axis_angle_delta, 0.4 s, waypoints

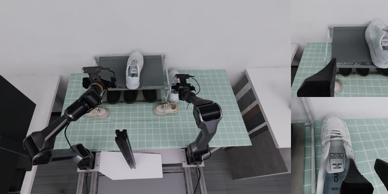R 426 -295 111, 68 -21 -70, -18 -98 11, 42. L 308 174 370, 81 1 -58, 1 -100 -1, 99. Camera -187 -15 1040, 50 -3 -87, -4 -100 1

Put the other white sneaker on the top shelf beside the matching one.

right position: 1.1 1.0 -2.5; rotation: 0.39 0.63 0.67 0.4
left gripper: 9.9
